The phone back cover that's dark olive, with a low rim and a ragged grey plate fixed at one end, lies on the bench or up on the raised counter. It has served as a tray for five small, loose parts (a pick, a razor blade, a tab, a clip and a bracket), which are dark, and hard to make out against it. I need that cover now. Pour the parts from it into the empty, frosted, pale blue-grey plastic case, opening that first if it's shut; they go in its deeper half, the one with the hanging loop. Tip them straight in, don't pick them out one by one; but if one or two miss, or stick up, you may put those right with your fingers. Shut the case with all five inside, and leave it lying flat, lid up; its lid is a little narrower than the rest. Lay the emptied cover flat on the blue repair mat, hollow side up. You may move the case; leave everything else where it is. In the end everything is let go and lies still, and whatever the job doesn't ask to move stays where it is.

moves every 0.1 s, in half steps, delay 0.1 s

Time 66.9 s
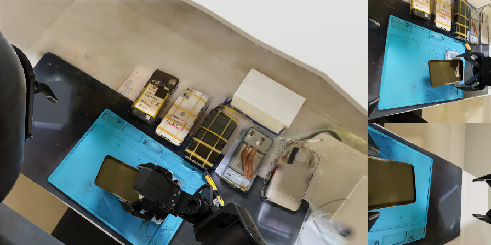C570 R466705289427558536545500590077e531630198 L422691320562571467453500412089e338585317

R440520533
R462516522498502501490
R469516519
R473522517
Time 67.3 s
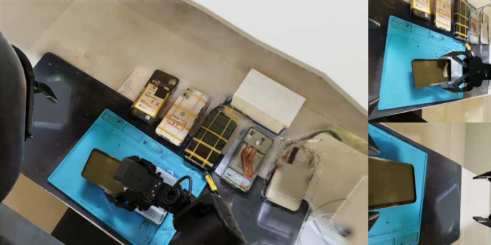C570 R457709294427558537546501589077e525635202 L422691320562571467453500412089e338585317

R472520515
R480516513
R483512511502502499490
R488508507
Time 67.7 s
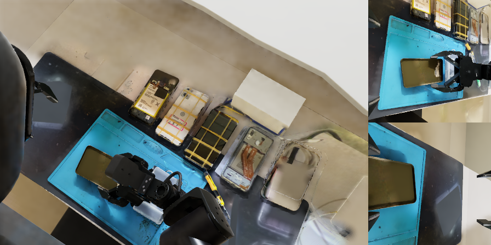C570 R453712296427558537546500589077e521637206 L422691320562571467453500412089e338585317

R492510503
R498514501
R499516503
R499516503
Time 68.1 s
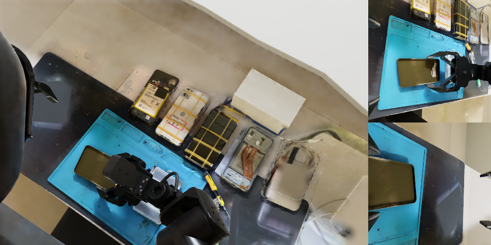C570 R452715297427558537546501589077e520637207 L422691320562571467453500412089e338585317

R499514503
R500508500
R500504500
R502504499
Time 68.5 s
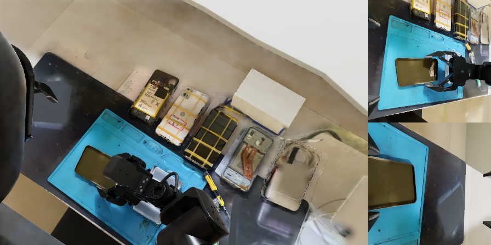C570 R451716297427557538546500589077e519638208 L422691320562571467453500412089e338585317

R502504499
R502504499
R502504499
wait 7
R502504499500500500514
R502502499500500500514
R500500500500500500511
hold
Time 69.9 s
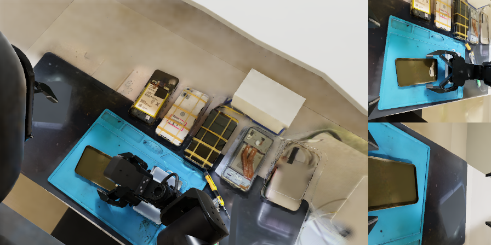C570 R452717297428558538546500589089e519638208 L422691320562571467453500412089e338585317

R498496501
hold
hold
R506470499
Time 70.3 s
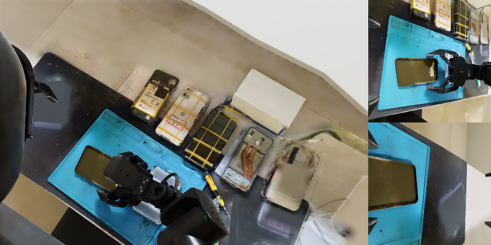C570 R452716297427558538546500589089e520637207 L422691320562571467453500412089e338585317

R511442495
R535430488
R556430479
R574436475
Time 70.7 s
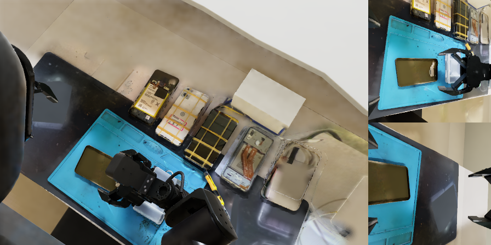C570 R458703294427557538546500589089e527633201 L422691320562571467453500412089e338585317

R576436474
R577436473
R578436475
R547464485
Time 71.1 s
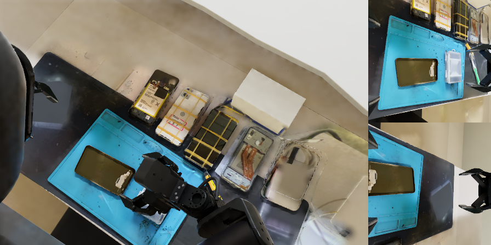C570 R474690289427557538546500589089e536625193 L422691320562571467453500412089e338585317

R516490495
R496498498
hold
hold
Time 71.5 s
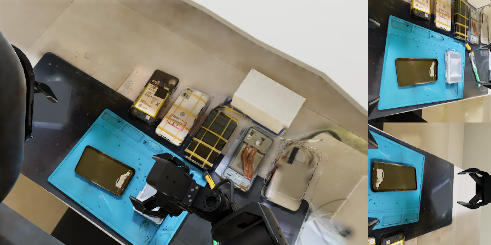C570 R476689289428558538547500589089e539622191 L422691320562571467453500412089e338585317

hold
hold
hold
hold
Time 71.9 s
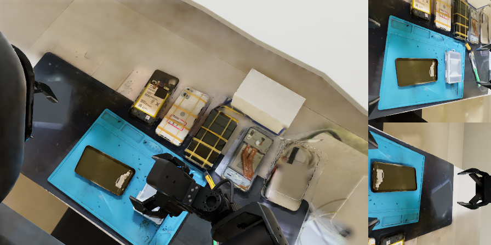C570 R476689289427557538546500589089e539622191 L422691320562571467453500412089e338585317

hold
hold
hold
hold
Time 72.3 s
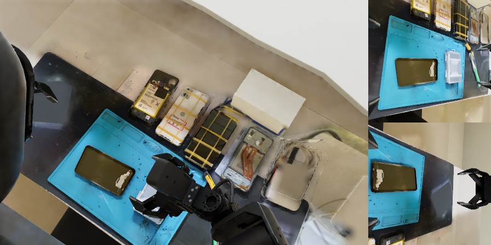C570 R476689289427557538546500589089e539622191 L422691320562571467453500412089e338585317

hold
hold
hold
hold
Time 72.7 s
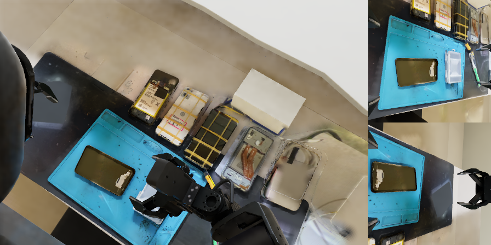C570 R476689289427557538546500589089e539622191 L422691320562571467453500412089e338585317

done
